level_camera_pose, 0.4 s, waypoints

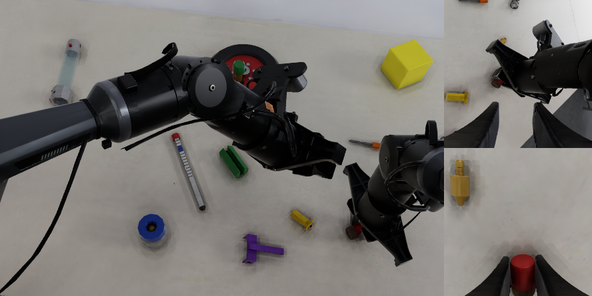R 233 703 240, -1 100 -1, 34 -1 -94, 21. L 124 525 265, 69 73 -2, 64 -62 -46, 29. Camera 722, 0 87 49, 100 0 0
R558676310499600499534499406021 L531631316569573498564438454029

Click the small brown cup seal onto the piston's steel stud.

R558677310500600498535498406035 L531631316569573498564438454028
